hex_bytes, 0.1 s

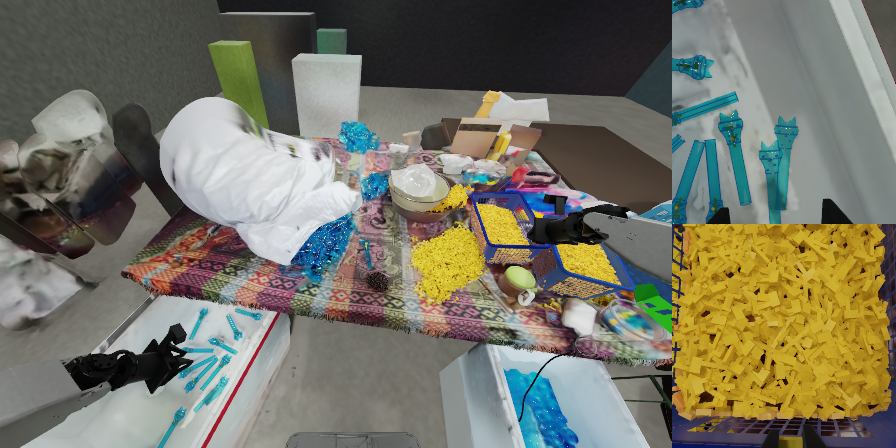R 603 530 459, 11 82 55, 99 -1 -17, 9. L -422 714 165, 31 88 35, 75 0 -66, 35. Base. Camera 715, 0 72 69, 100 0 0

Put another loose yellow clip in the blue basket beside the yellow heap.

88876C83D82F80F810FFF8008008008008008009B1800800800
